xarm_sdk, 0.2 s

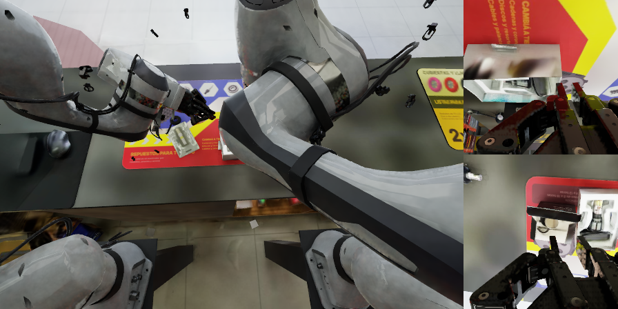R 350 -107 253, 14 -17 -98, -5 98 -17, 27. L 467 43 96, 4 -66 -75, 100 8 -1, 14. Camera 77 5 711, 36 -4 -93, -5 -100 2
right.set_servo_cartesian([349.5, -106.7, 252.8, -169.9, 7.3, -175.9])
right.set_gripper_position(259)
left.set_servo_cartesian([467.3, 43.4, 96.2, -178.9, 41.1, 95.1])
left.set_gripper_position(133)

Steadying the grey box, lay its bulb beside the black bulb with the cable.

right.set_servo_cartesian([353.8, -52.1, 226.0, -167.8, 3.1, -176.3])
right.set_gripper_position(256)
left.set_servo_cartesian([464.8, 23.1, 87.3, -179.9, 43.5, 93.9])
left.set_gripper_position(126)
